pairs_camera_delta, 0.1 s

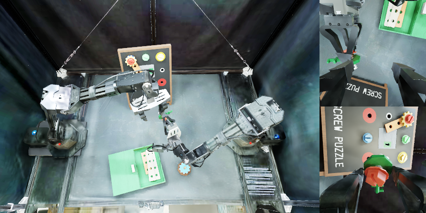R 20 48 837, -46 -73 50, -7 -53 -85, 39. L -26 42 765, 7 54 84, -90 39 -18, 55. Camera 962, 0 -44 -90

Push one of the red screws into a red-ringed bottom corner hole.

R: position x=+0 y=+0 z=+0 rotation rx=+0.0 ry=-0.1 rz=+0.1 grip=-39 | L: position x=+18 y=-16 z=+20 rotation rx=-3.5 ry=+0.4 rz=-2.0 grip=+1
